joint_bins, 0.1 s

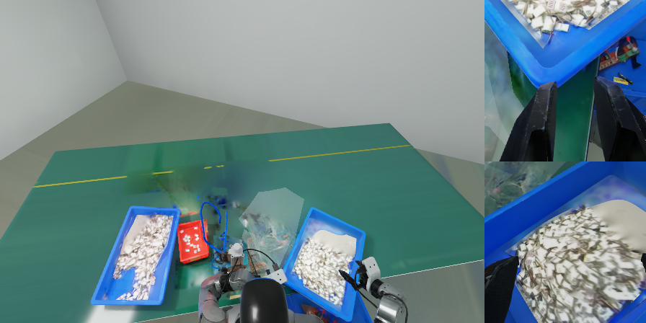R joints 29 -66 -57 1 40 41 71, 205 -366 217, 72 37 -59, 39 -91 -9, 82. L joints -46 18 -52 -33 -79 69 40, 169 -112 102, 23 -72 -65, -94 -34 4, 22. Camera -49 69 1094, 67 -1 -74, 1 -100 2

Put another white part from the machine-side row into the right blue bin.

128 128 128 128 128 128 128 255 132 137 128 121 134 125 119 68
